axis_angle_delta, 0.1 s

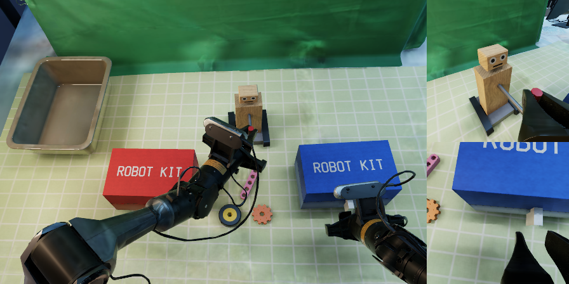R 250 -212 78, 52 5 -86, 15 -99 3, 34. L 408 4 161, 82 -48 -30, -51 -86 -1, 11. Camera -2 5 851, 49 10 -87, 5 -100 -8

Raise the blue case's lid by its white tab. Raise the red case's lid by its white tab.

right position: 0.5 -0.5 0.0; rotation: 0.43 -0.23 -0.87 3.4; gripper: 3.4
left position: 0.0 0.0 0.0; rotation: 0.55 0.81 -0.20 0.1; gripper: 0.0
